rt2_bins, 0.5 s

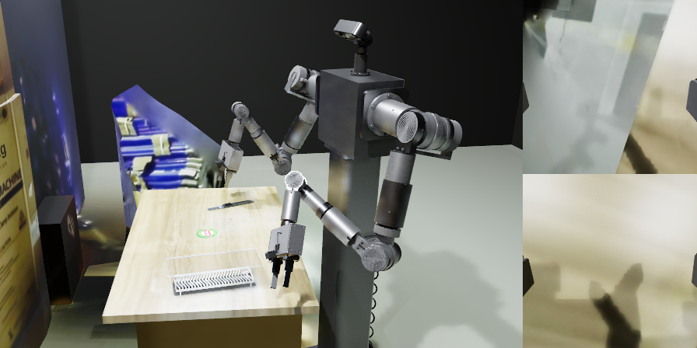R 378 -413 67, 29 1 -96, 2 -100 0, 80. L 454 416 73, 35 52 -78, 6 -85 -53, 80. Camera 942 1617 867, -32 -88 -34, -94 34 0

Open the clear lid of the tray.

0 128 128 128 128 128 128 0 119 118 128 162 76 103 0
